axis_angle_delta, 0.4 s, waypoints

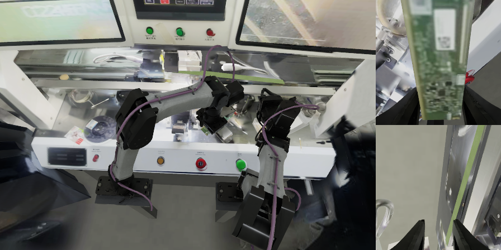R 315 -282 225, 98 5 -21, -21 -10 -97, 25. L 221 -91 124, 5 -1 -100, -75 -66 -3, 38. Camera -178 -31 857, 48 3 -87, 5 -100 -1

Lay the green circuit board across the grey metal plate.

right position: 0.3 -6.3 -2.1; rotation: 0.14 0.55 -0.82 16.6; gripper: 2.6
left position: 1.1 -4.0 -3.9; rotation: 0.33 0.94 -0.07 2.9; gripper: 2.7
